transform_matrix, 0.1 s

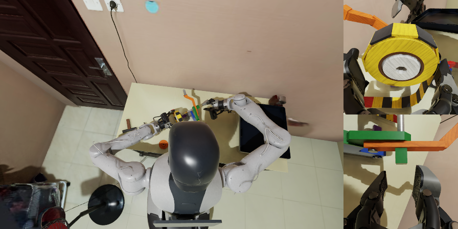R 471 -171 171, 12 84 -52, 67 32 67, 39. L 385 15 176, 41 -91 5, -90 -42 -11, 102. Camera 26 56 1227, 34 1 -94, -1 -100 -1
right matrix: -0.731 0.671 0.124 0.471 0.433 0.315 0.845 -0.171 0.527 0.671 -0.521 0.171; gripper: 0.039
left matrix: -0.118 -0.903 0.413 0.385 -0.001 -0.416 -0.909 0.015 0.993 -0.108 0.048 0.176; gripper: 0.102

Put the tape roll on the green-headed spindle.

right matrix: -0.732 0.671 0.119 0.473 0.433 0.323 0.841 -0.158 0.526 0.668 -0.527 0.163; gripper: 0.038
left gripper: 0.061
